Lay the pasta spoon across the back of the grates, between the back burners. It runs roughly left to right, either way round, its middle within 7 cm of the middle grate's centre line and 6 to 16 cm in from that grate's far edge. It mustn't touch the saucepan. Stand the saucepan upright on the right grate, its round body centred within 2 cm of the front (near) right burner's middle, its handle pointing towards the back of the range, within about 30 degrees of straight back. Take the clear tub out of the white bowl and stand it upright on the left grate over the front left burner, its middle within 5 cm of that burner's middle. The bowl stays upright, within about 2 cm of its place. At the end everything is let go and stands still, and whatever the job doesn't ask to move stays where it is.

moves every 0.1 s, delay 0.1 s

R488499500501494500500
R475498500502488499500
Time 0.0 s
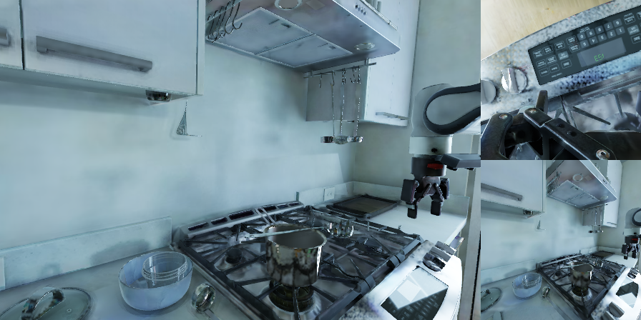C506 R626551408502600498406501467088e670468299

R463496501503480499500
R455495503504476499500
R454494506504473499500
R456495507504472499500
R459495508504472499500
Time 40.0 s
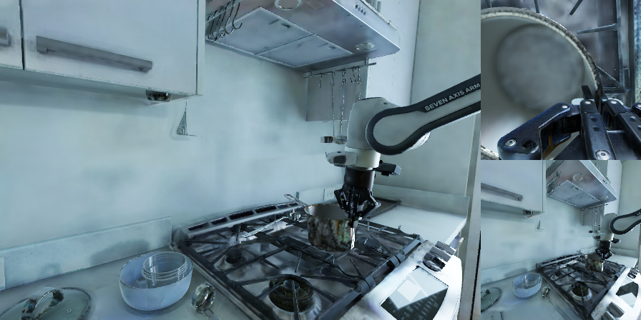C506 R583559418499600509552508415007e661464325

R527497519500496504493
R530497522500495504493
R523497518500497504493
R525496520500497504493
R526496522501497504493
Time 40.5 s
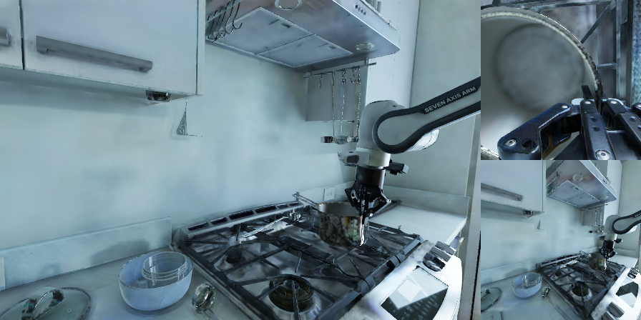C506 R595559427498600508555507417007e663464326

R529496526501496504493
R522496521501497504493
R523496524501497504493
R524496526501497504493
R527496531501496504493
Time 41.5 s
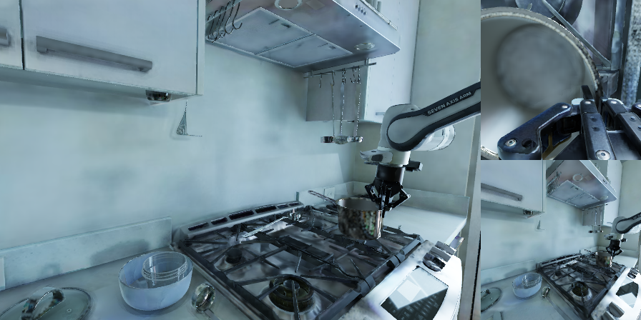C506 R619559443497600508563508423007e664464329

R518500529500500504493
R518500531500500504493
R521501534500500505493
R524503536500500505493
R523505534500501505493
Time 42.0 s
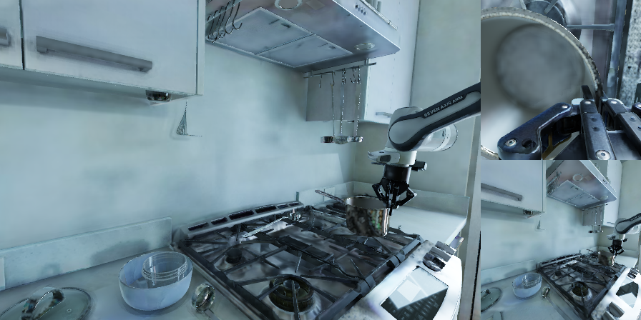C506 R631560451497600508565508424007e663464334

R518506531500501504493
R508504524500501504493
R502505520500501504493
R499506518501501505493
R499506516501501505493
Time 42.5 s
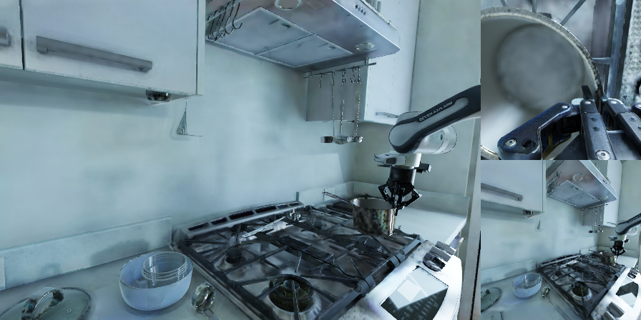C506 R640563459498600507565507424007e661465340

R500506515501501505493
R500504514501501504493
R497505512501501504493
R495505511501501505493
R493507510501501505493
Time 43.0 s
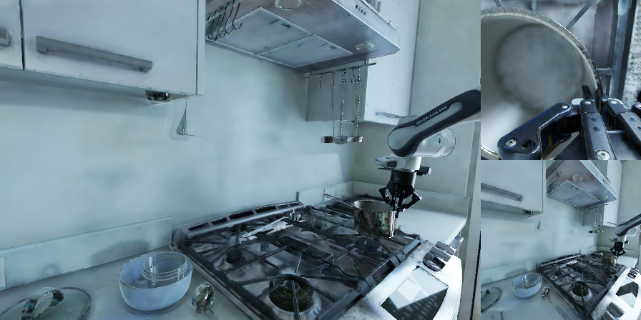C506 R642565461498600507565507424007e660466342

R493506509501501505493
R493505507501501504493
R494504506501501504493
R494504506501502504493
R494504505500502504493
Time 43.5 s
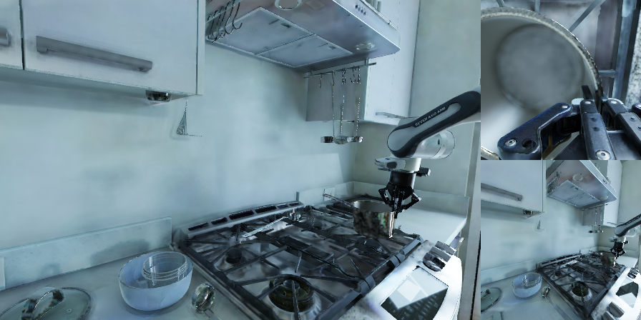C506 R642566462497600507565508424007e659466343

R494504505500502504493
R494504505500502504493
R494504505500502504493
R494504505500502504493
R495503505500501503493
R496502504
R497501502
R497501501
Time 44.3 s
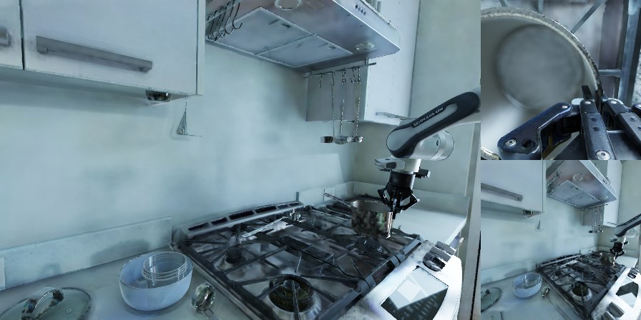C506 R641567463494600507563510423007e659466344

R497500500
R497500500
R498500500
R498500500
R498500500
R498500500
R498500500
R498500499
R498500499
R498500499500500500527
R498500499500500500527
R498501499500500500525
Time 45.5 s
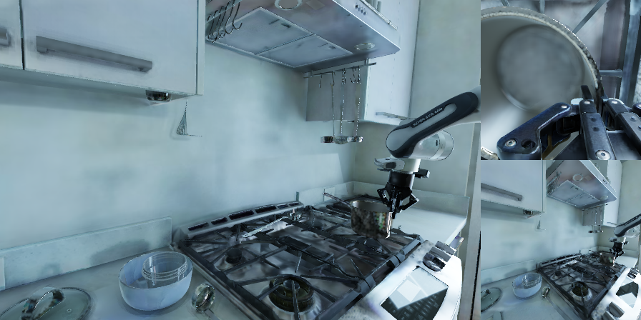C506 R641567464494599508563510423013e658466345

R499504495499500500516
R499508493498500500507
R499509492
R500509491
R500509491
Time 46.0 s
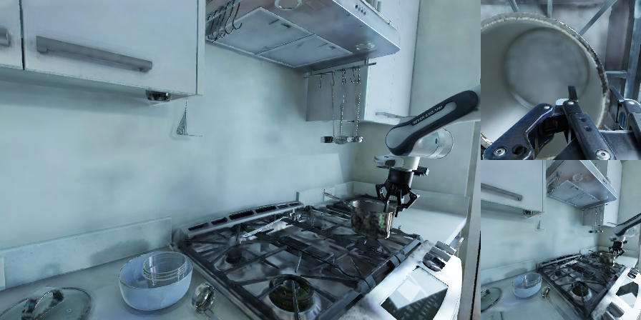C506 R640565465493599509563512423034e659466344

R500509491
R500509491
R500509491
R500509491
R501494491
R503478492
R490463486
R478451479
R467457474499501499500
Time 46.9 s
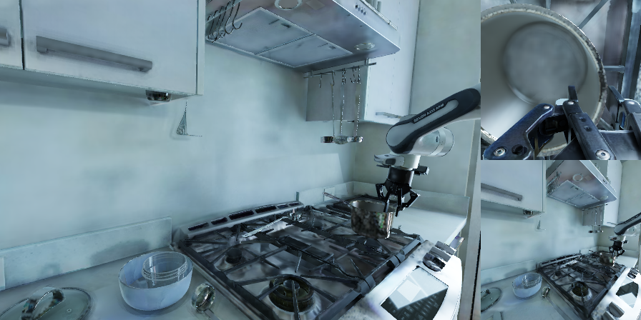C506 R639562463492599508564511424034e659466343

R461468472499504499500
R460481472499506499500
R474491478499505498500
R475496477498507498500
R474498476498508498500
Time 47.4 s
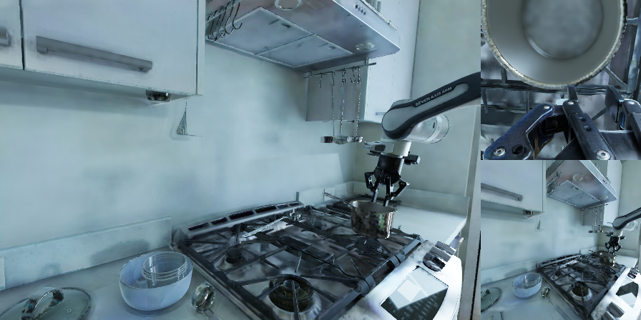C506 R623553457489599508563513423034e661465337

R469497474498509499500
R476496478498507499500
R474496477499508500500
R472497477499509501500
R466498474498511502500
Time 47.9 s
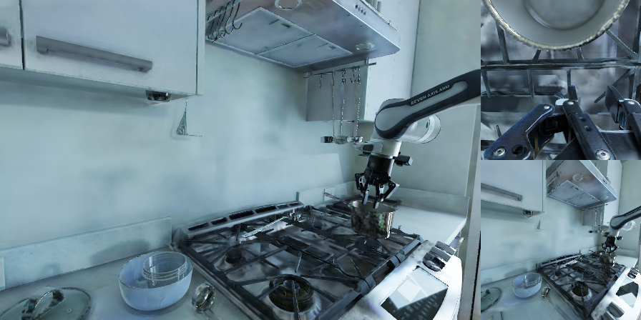C506 R611553450488599506557512419034e660465336

R473498479499509502500
R469498479499509502500
R467499480499510503500
R461499478499511504500
R470499483500510503500
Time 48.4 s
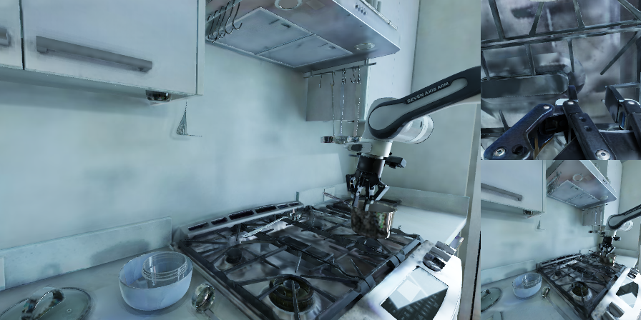C506 R599554443486599504550511414034e659464334

R468499482500510503500
R467500482500511504500
R461500479500512505500
R470500483500510503500
R468501482500510503500
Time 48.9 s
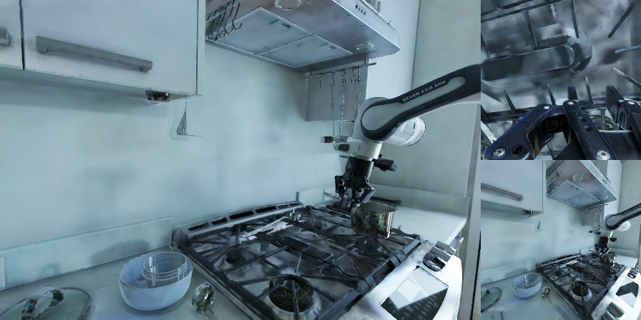C506 R585554437482598505542512410034e658464334

R466501482499511504500
R461501481499512505500
R470501485499510503500
R468502485499510503500
R465503485499511503500
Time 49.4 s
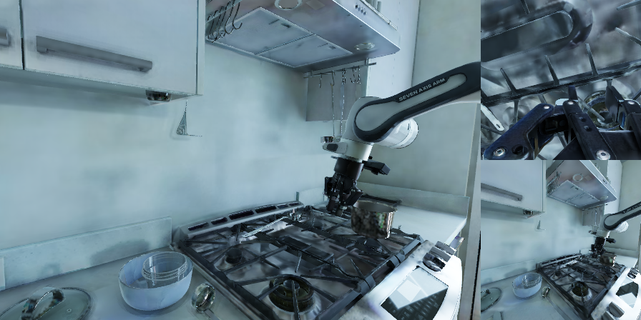C506 R572554430478597505533512406034e656464333

R458504483499512504500
R467505487499510503500
R465505486499510503500
R464504487498511504500
R458504485498513505500
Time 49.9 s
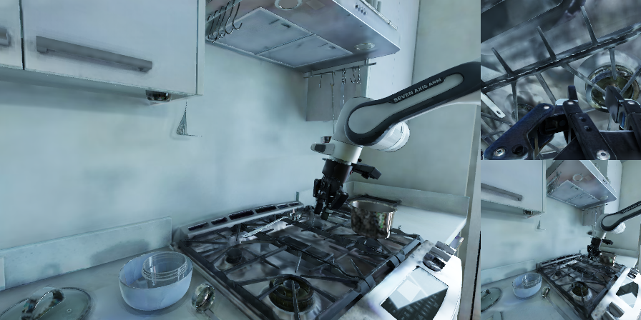C506 R560555424474597505524512404034e654465333

R466503488499510503500
R464503487499510503500
R461502487498511504500
R455501486498512504500
R463501490498510503500
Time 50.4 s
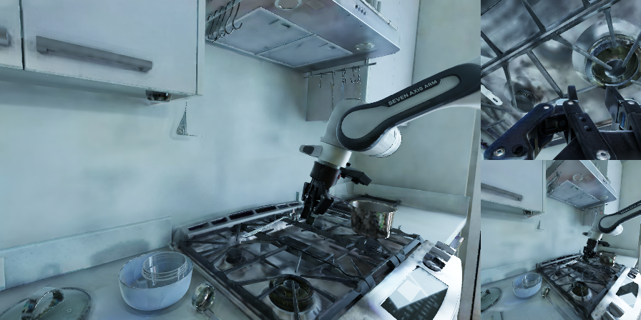C506 R547557418470595506513511401034e651465334

R461501489499510503500
R459502489499511504500
R454502487498512504500
R463502490499509503500
R461502490499509503500
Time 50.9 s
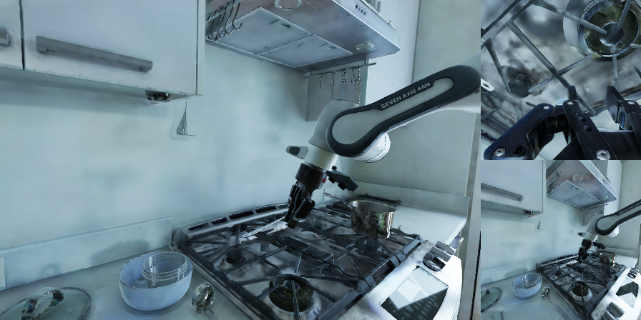C506 R534558411466594507502509400034e646466336

R459502490499510503500
R454502488499511503500
R463502492500509502500
R461502491500509502500
R460502491500509502500
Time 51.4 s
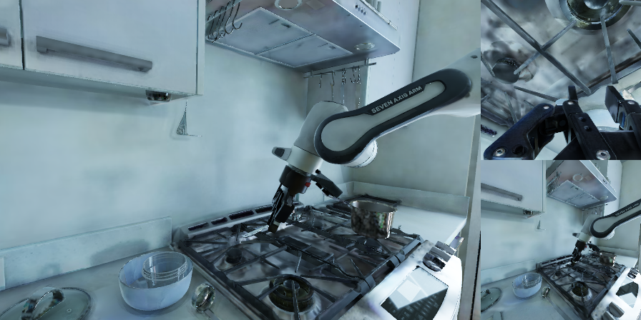C506 R521559405463592508493506400034e641468338

R455502489500510503500
R463502492500508502500
R460503491500508502500
R458503491500509502500
R453503489500510503500
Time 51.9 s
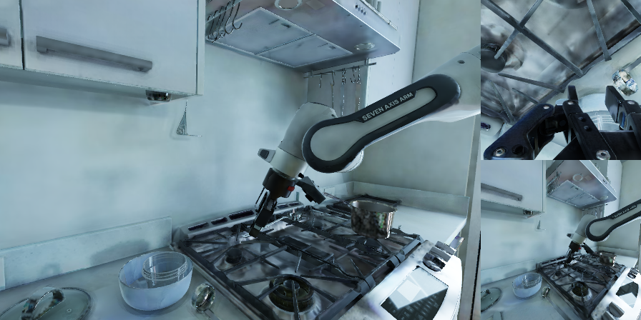C506 R508559400460591510484504401034e635470340

R461503492500508503500
R459504491500508503500
R457504491500508503500
R452503489500509503500
R461503492500507502500
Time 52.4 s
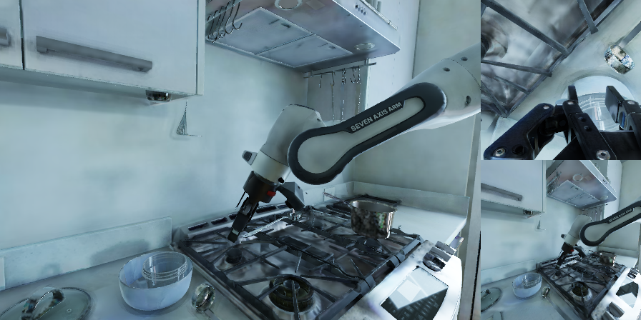C506 R495561394458590512476502403034e628473342

R459504491500507502500
R457505492500507502500
R452506491500507502500
R461505495500506502500
R459507495501505501500
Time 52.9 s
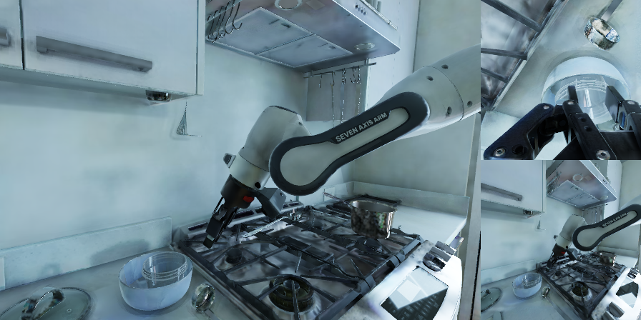C506 R482562387456589513471499404034e620478343

R458508495501504500500
R455509494502504499500
R464508496501503498500
R467509498501503498500
R471509501501503498500
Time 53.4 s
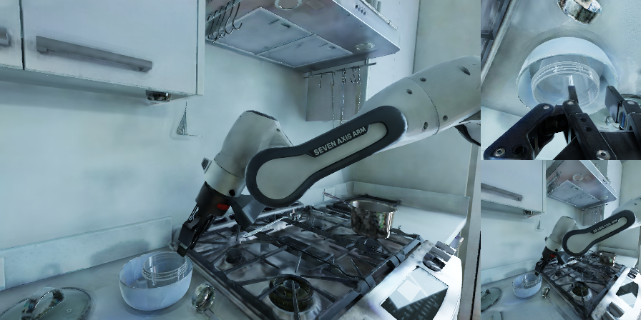C506 R468565382454588513470498405034e610486344

R474509503502504498500
R477509503502504498500
R481508503502504498500
R485507505501503498500
R488507506501503497500
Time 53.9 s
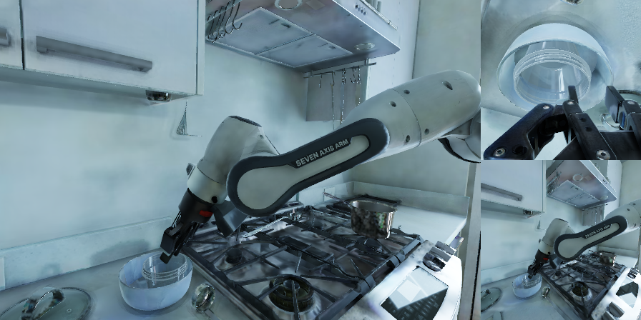C506 R460567380454588513470498405034e604492344

R490507508501503497500
R491507507502503497500
R491508506502503498500
R492508506502503498500
R495506506502504498500
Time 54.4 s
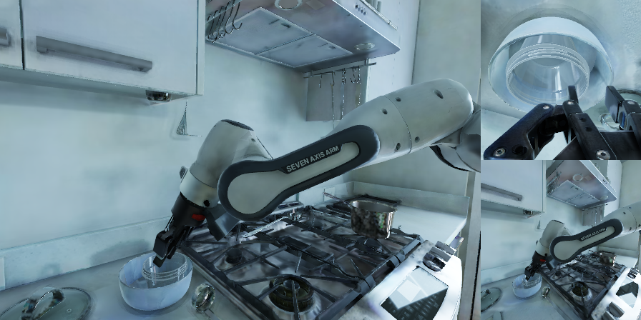C506 R457570380454588513470498405034e601495344

R497504507501504498500
R498502508501504498500
R499501508501504498500
R500501507501504498500
R501501507501503497500
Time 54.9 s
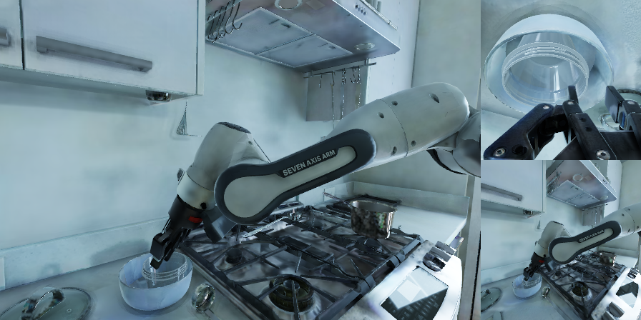C506 R455570380454588513470498405034e600497344

R501502507501503497500
R501502507501503497500
R501502507502503498500
R501502506502503498500
R501502506502503498500
R501502506501503498500
R501502507501503498500
R497510507502504497500
R493519508502504497500
R489526508502504496500
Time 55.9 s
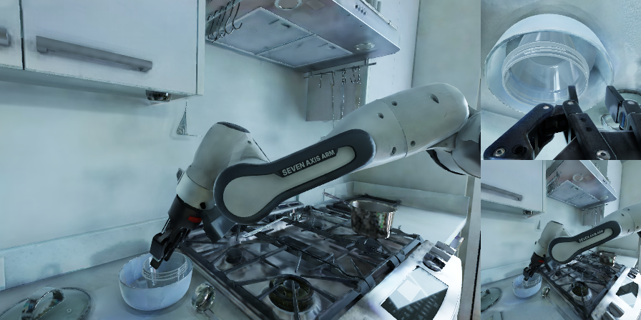C506 R455571380454588513470498405034e599498344

R486530509502504496500
R486528510502504497500
R487524511502504498500
R490518511502504498500
R492513511502504498500
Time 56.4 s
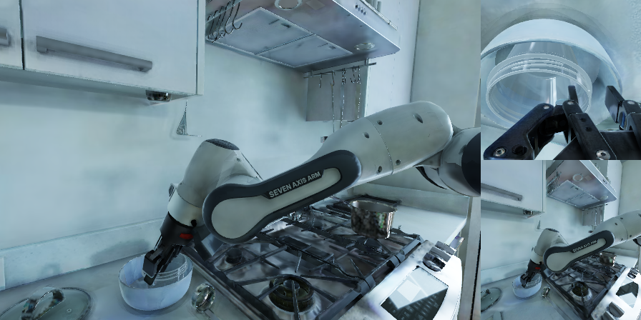C506 R452581380456589513469499405034e595505345

R494507510502504498466
R497503509502504498466
R499501508501504498470
R500501508501504498480
R501501508501504498490
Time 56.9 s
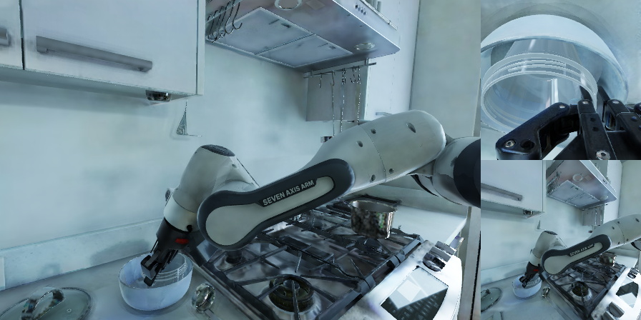C506 R449583381456589513469499405009e593508345

R502502507501504498493
R502503507501504498493
R502502507501504498493
R502502507501504498493
R502502507501503498493
R502502507501503498493
R502502507501503498493
R502495507501503498493
R502487507501503498494
R501473507501503498494
R502462506501503498494
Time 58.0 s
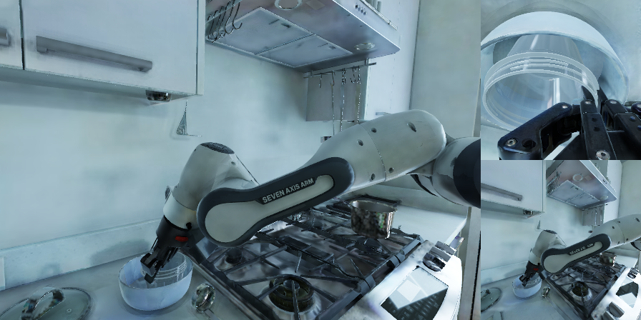C506 R449581382456589514469499405006e593508345

R503456505501503498494
R504454503501503498494
R505460501501502498494
R506467501
R506480501
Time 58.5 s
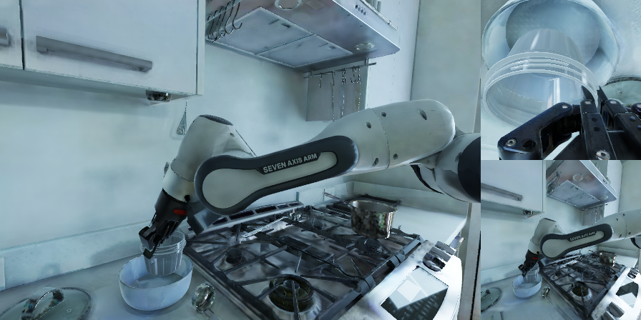C506 R448566383456588515468500405006e593507345

R506490502
R506496502
R506499502
R505499502
R505498502
R505498502
R505498502
R505498502
R505498502
R505498502
R505498502
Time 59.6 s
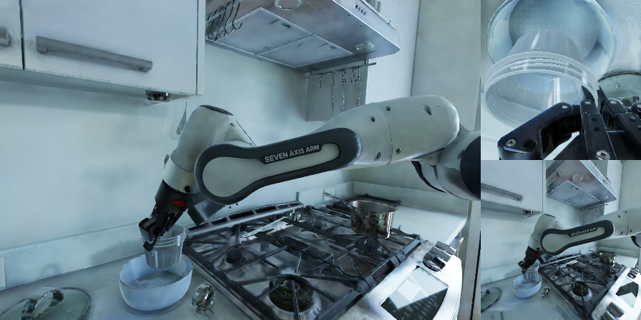C506 R449563382456588515468500405006e594506344

R504498502
R503498501
R502499501
R502499502
R502499502
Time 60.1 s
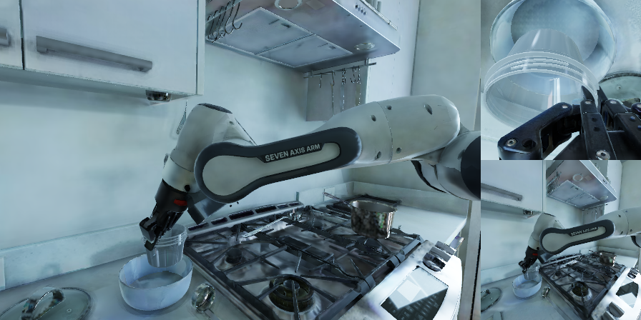C506 R449563383457589516467501406006e594505344

R502499502
R502500502
R502500502
R502500501
R502500501
hold
R502500501
R502500501
R515500502499501500494
R527500503499502500494
R541500504500503500494
R551499504500504501494
R556499503500504501494
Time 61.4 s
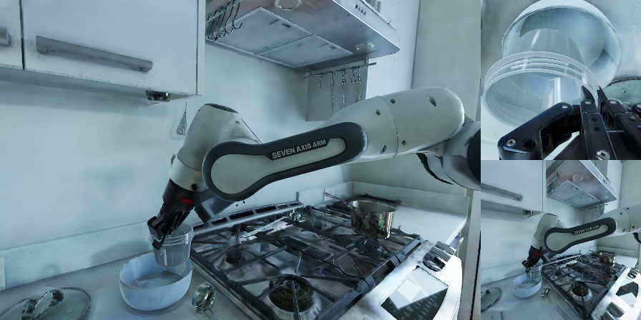C506 R454563384458589517465501406006e598500345

R560500502500504501494
R562500502500505501494
R563501503501505501494
R563501504501506501494
R563500505501506501494
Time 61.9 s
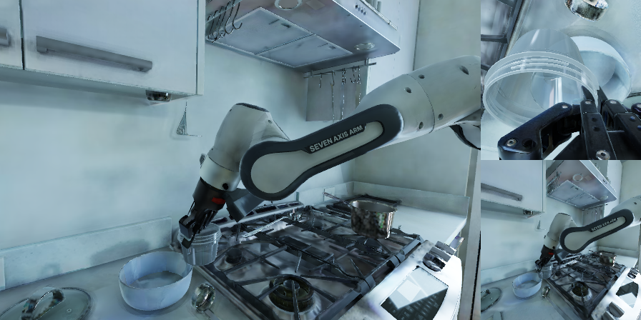C506 R472562386460590518460501408006e611485343

R562500506501506502494
R561499506501506503494
R560499507501506503494
R560498507501506503494
R559498507501506503494
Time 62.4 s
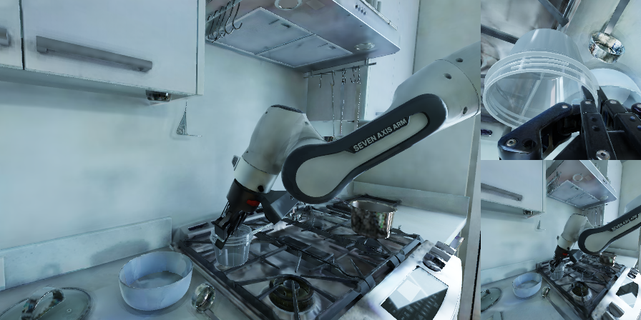C506 R489563387462590521454502411006e623476340

R558498507501506503494
R557499507500505503494
R556500507500505504494
R555502507500505504494
R550502506500504504494
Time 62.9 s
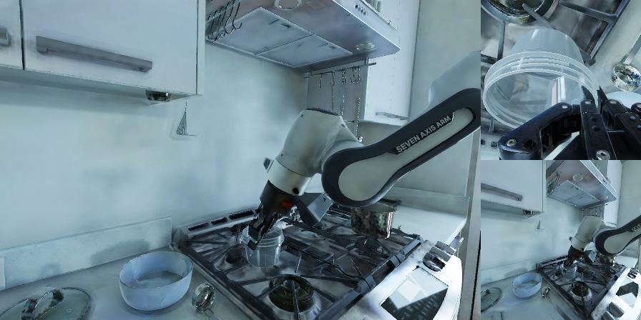C506 R509564390465591524449502414006e636469336

R545504505500503504494
R538505504501502504494
R532506504501502505494
R522503504501501504494
R515504505501500504494
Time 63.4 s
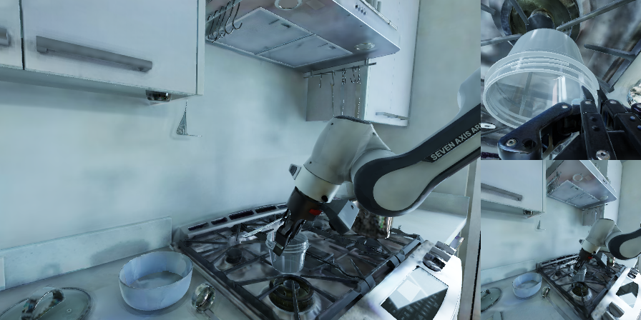C506 R525568390466591525445502416006e646466332

R509505506501500504494
R506505506501500504494
R505506507501500504494
R503504507501500504494
R501503508502499504494
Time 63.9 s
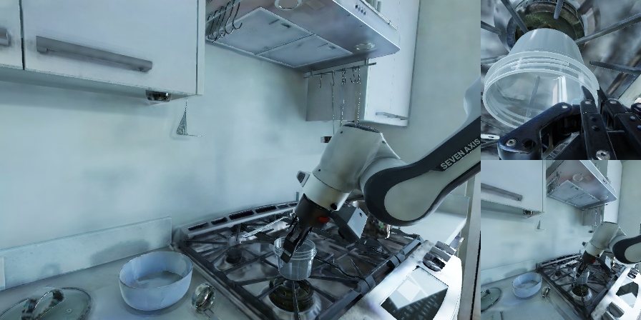C506 R529572390466591524445502417006e648465331

R500504508502499504494
R498505508502500504494
R497503508501500504494
R496501508501500504494
R496500508501500503494
